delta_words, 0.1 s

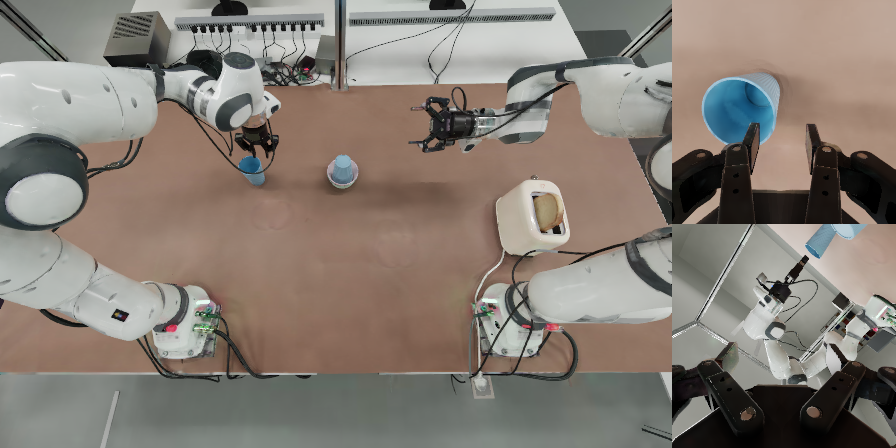R 210 621 537, -100 0 -2, 2 62 -79, 85. L -270 772 550, -14 99 -2, 99 14 6, 36. Camera 932, -1 94 35, 100 1 0

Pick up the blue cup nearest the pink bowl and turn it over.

R right 0 close 1 L left 10 down 6 near 6 cw 2 open 1
